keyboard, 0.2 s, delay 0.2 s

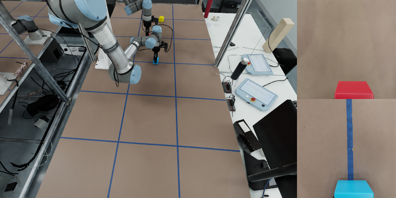R 62 977 1123, 0 100 0, -8 0 -100, 51. L -14 889 1364, 0 100 0, -7 0 -100, 50. Camera 1012, -1 82 57, 100 1 0

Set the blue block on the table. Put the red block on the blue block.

R> z21 L> x40
